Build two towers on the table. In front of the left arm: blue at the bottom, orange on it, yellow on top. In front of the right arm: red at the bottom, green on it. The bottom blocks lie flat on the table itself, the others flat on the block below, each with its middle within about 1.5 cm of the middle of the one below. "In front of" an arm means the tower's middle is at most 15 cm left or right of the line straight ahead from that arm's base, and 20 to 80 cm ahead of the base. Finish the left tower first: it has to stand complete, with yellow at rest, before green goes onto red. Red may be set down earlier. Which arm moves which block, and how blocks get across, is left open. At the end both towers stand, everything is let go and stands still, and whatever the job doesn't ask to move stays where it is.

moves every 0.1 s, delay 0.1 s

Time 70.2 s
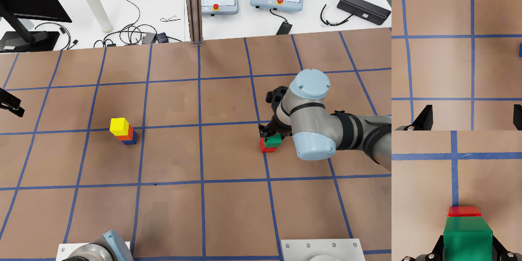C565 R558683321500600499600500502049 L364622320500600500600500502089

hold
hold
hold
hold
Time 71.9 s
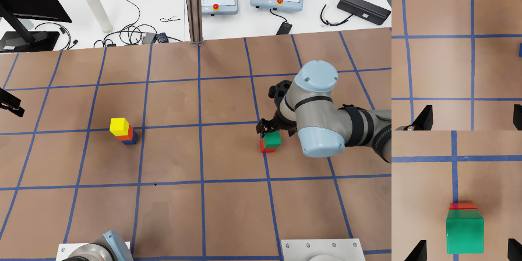C565 R558674321500600500600500502088 L364622320500600500600500502089

R500478501
R500476501
R500475501
R500474501
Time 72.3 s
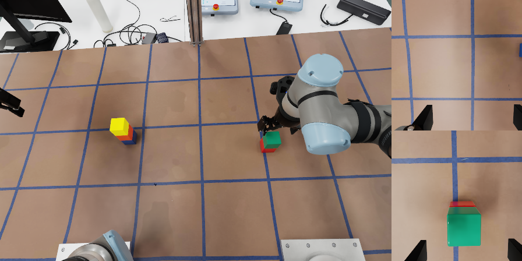C565 R558669321500600500600500502088 L364622320500600500600500502089

R500474501
R500480501
R500486501
R499492501
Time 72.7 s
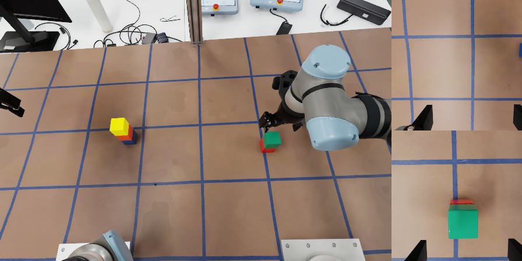C565 R558664321500600500600500502088 L364622320500600500600500502089

R499495501
R499498501
hold
hold
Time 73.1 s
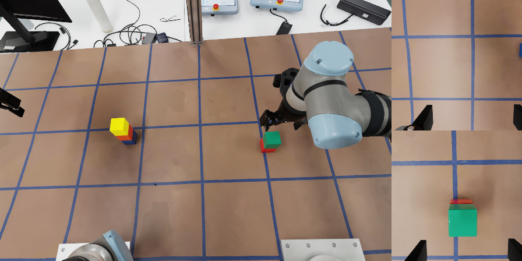C565 R558662321500600500600500502088 L364622320500600500600500502089

hold
hold
hold
hold
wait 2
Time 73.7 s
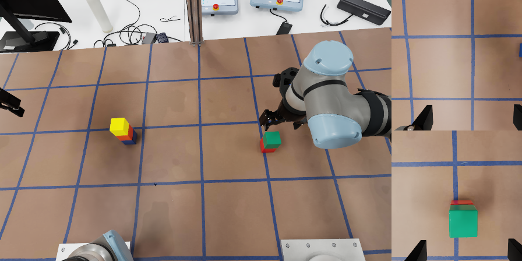C565 R558662322500600500600500502088 L364622320500600500600500502089

hold
hold
hold
hold
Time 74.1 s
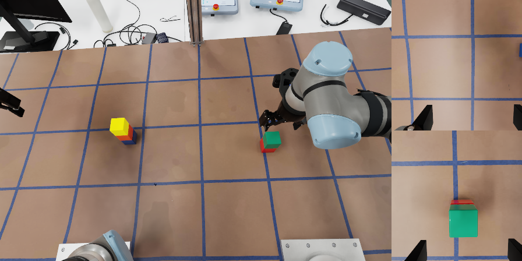C565 R558663321500600500600500502088 L364622320500600500600500502089

hold
hold
hold
hold
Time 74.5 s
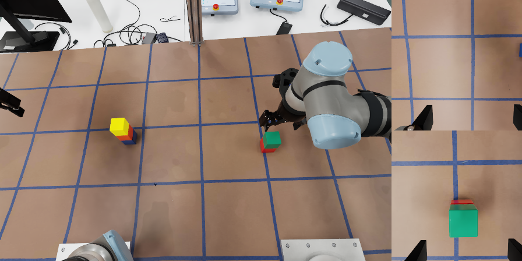C565 R558663321500600500600500502088 L364622320500600500600500502089

done
